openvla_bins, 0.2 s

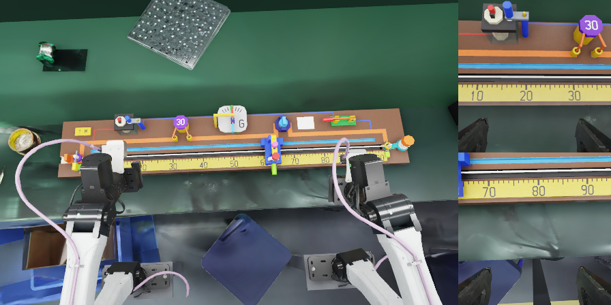R 304 79 871, 2 -15 99, 100 -3 -2, 61. L -275 36 883, 2 -39 92, 100 -4 -4, 60. Camera 1084, 0 -27 -96

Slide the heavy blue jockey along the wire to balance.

128 128 128 129 128 128 172 133 143 116 116 127 128 170
